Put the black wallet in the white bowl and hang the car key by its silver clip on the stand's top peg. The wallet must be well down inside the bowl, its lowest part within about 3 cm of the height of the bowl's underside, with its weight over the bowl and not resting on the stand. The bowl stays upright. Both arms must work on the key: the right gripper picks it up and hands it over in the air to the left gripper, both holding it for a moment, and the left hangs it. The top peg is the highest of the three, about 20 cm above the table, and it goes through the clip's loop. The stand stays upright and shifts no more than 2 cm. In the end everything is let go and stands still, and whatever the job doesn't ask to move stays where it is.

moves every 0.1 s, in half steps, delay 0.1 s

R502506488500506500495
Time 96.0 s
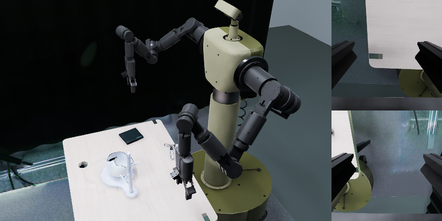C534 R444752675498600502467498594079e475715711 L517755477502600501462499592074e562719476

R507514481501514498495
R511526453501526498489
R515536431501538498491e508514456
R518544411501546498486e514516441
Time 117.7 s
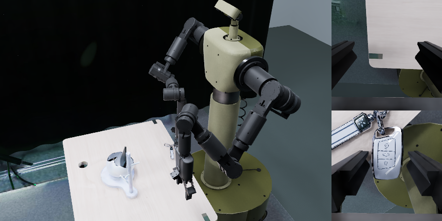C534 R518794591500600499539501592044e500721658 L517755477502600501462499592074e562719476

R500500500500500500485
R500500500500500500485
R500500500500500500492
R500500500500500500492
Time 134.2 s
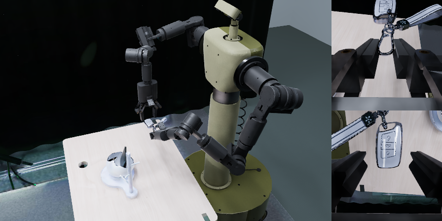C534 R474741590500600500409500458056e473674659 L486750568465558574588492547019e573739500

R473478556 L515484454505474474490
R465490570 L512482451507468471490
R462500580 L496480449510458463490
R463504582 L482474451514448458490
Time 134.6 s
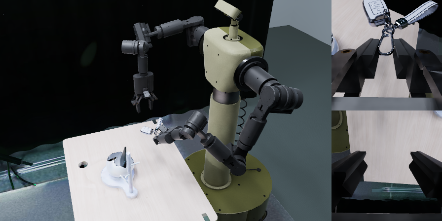C534 R468737604499600499409499458056e467673669 L488747557464563569569468565019e570737506

R466504573 L473470452514440456490e411450704
R471504562 L471470453515436454490e426448630
R480502542 L472468460519438449490
R488502527 L467472447514440452490
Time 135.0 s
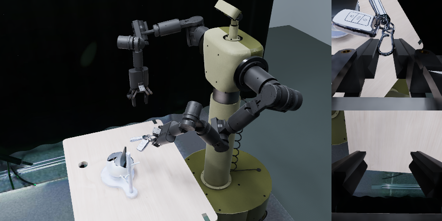C534 R461738617499600500409499459056e463675681 L481742546458570558517444581019e557730526

R495502513 L474470450515438454490e456462475
R499500504 L481474448516436457490e462464475
L492478448515436461490
L502478449515434465490
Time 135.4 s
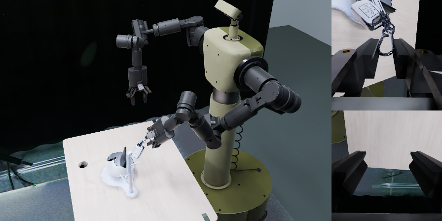C534 R461738618500600500409499459056e463675684 L478736534458579545452439563019e548722523

L507480453515430465490e483482487
L509482452515430465490e481478482
L510482450515432467490
L510480450515432467490
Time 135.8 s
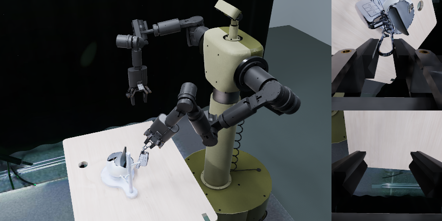C534 R461738618500600500409499459056e463675684 L480733524459585533417450524019e544717521

L509482454514430469490e478470485
L506486455515428471490
L503492458514426475490
L500494461512424479490
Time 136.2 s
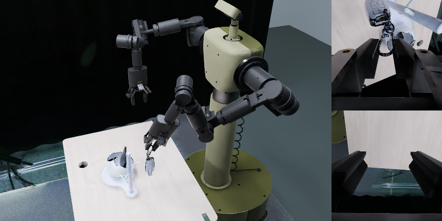C534 R461738618500600500409499459056e463675684 L481730514463591520412473461019e539711520

L500498461510424480490
L500498461510424480490
L499500463509426482490
L496500466509428482490
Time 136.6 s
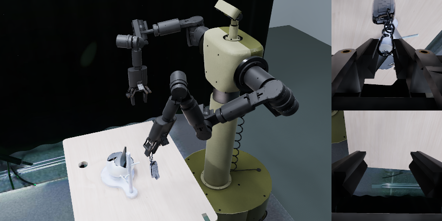C534 R461738618500600500409499459056e463675684 L481730506470595508445489417019e537707520

L487506478507446486490
L479514488505462491490
L473522498503480497490
L467528507
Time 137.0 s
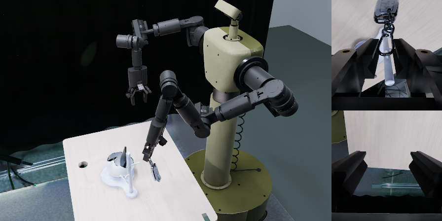C534 R461738618500600500409499459056e463675684 L476733504473596504467495406019e536706520

L476522508
L485514505
L492506504
hold
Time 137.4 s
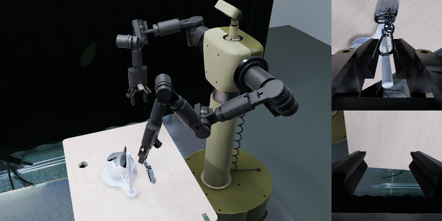C534 R461738618500600500409499459056e463675684 L473736505473596504467495406019e537706520

hold
hold
L499506502
L497510503
L494520504
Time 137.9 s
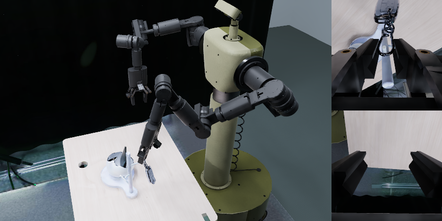C534 R461738618500600500409499459056e463675684 L472738505473596504467495406019e537707520

L489526507
L486526508
L482522508
L480518507
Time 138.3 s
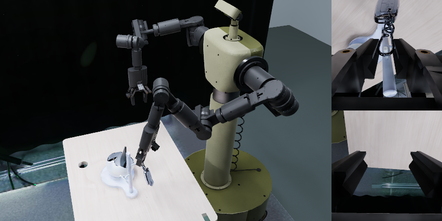C534 R461738618500600500409499459056e463675684 L470742507473596504467495406019e538709520

L480514507
L485510505
L489506502
L495502502
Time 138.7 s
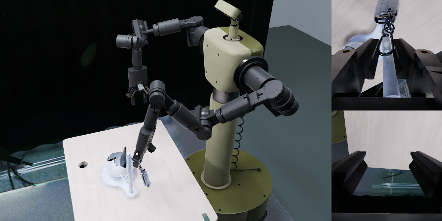C534 R461738618500600500409499459056e463675684 L466745508474596504467495406019e538709520

hold
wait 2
L497502501
L496504500
L491508501
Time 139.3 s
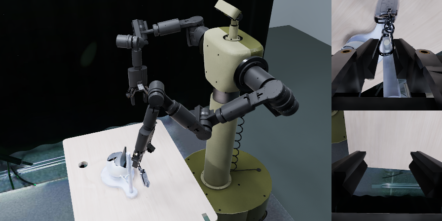C534 R461738618500600500409499459056e463675684 L466745508474596504467495406019e538709520

L490512505
L492508504
L493506502
L496504500500500500521
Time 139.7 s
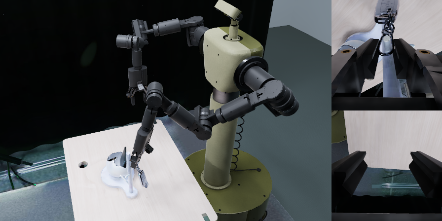C534 R461738618500600500409499459056e463675684 L464747509474596504467495406019e538709520

L500500500500500500521
L500500500500500500519
L500500500500500500509
L500500500500500500506
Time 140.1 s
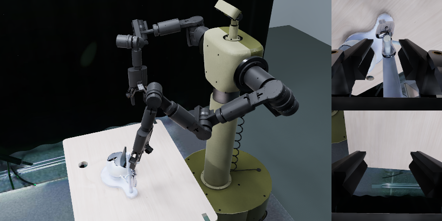C534 R461738618500600500409499459056e463675684 L464747509474596504467495406034e538709520

L500500500500500500505
L500500500500500500505
L502494501500500500505
L503488499500500500505
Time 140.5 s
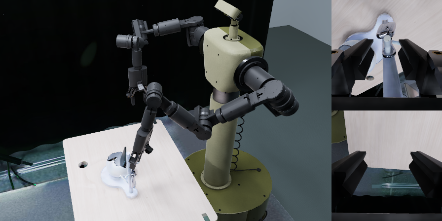C534 R461738618500600500409499459056e463675684 L464747509474596504467495406034e538708520

L509474499500500500505
L513462499500500500505
L531456497500500500505
L548454497500500500505
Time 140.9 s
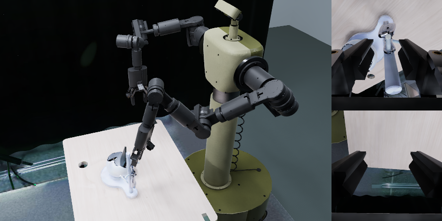C534 R461738618500600500409499459056e463675684 L468740509474596504467495406034e537707520

L570460496500500500505
L584466497500500500505
L584476497501500498505
L576478496500500500505
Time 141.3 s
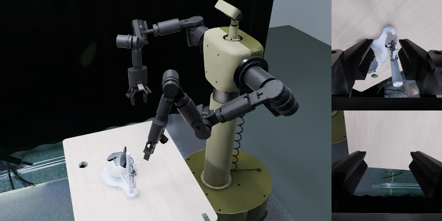C534 R461738618500600500409499459056e463675684 L484732508474596505467495406034e537708520

L552484498500500500505
L532492499498500499505
L515496499498500499505
L504498500500500500505
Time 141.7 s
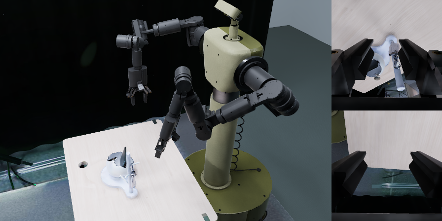C534 R461738618500600500409499459056e463675684 L492729508474596504467495406034e538709520

L500500500500500500505
L500500500500500500505
L500500500500500500505
L500500500500500500505
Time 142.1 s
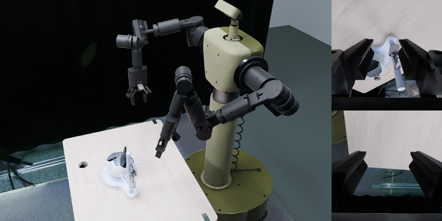C534 R461738618500600500409499459056e463675684 L492729508474596504467495406034e538709520

L500500500500500500505
L500500500500500500505
L500500500500500500505
L500500500500500500505
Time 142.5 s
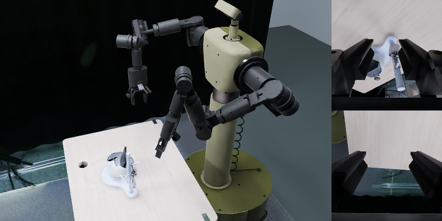C534 R461738618500600500409499459056e463675684 L492729508474596504467495406034e538709520

L500500500500500500505
L500500500500500500505
L500500500500500500505
L500500500500500500505
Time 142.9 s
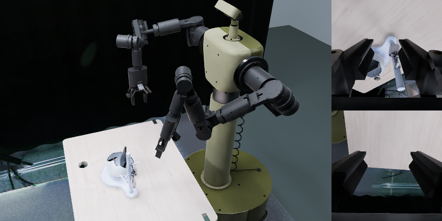C534 R461738618500600500409499459056e463675684 L492729508474596504467495406034e538709520

done
